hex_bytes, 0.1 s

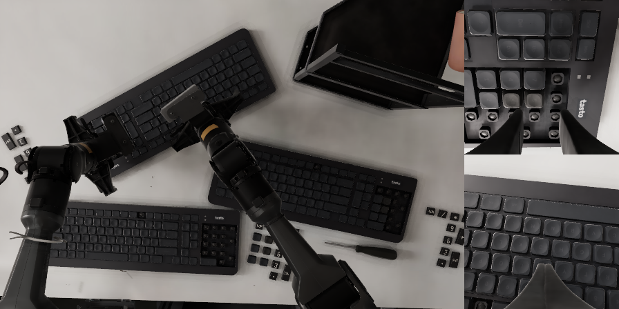R -87 826 19, -34 83 44, 79 0 61, 0. L -285 828 -80, -2 100 -2, 47 -1 -89, 30. Camera 872, -2 99 -10, 100 2 0

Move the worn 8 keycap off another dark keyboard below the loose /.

7E38228437F27EC80FFFF8197DC8368027FC80AB08
